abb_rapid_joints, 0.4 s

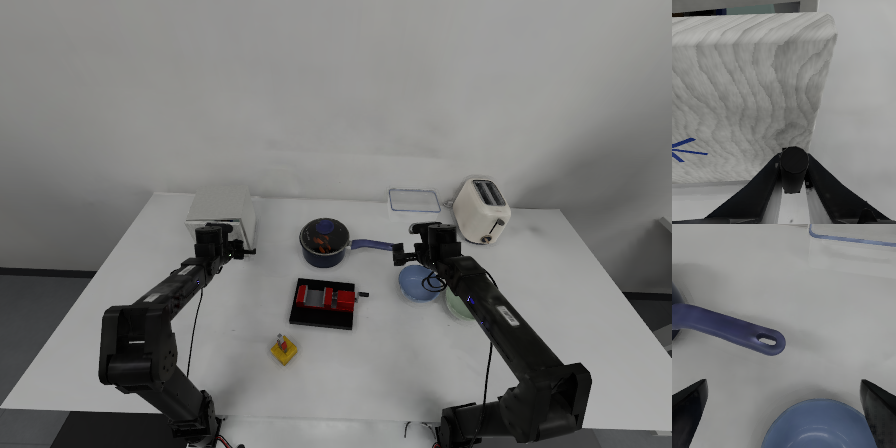R joints 11 82 71 -28 1 0, 426 -225 184, 74 13 -66, 18 -98 0, 87. L joints 6 93 60 -2 6 4, 471 321 111, 80 -3 -60, -4 -100 0, 13. Camera -80 8 824, 68 -1 -73, 3 -100 3
T_ROB_R: MoveAbsJ [11.3,82.4,71.4,-27.5,1.4,-0.1], vmax, fine, tool0;
T_ROB_R: g_MoveTo 87.4;
T_ROB_L: MoveAbsJ [6.0,93.2,60.2,-2.2,6.4,4.1], vmax, fine, tool0;
T_ROB_L: g_MoveTo 13.2;

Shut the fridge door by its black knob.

T_ROB_R: g_MoveTo 87.8;
T_ROB_L: MoveAbsJ [4.5,96.1,62.6,-0.2,3.1,2.1], vmax, fine, tool0;
T_ROB_L: g_MoveTo 0.0;
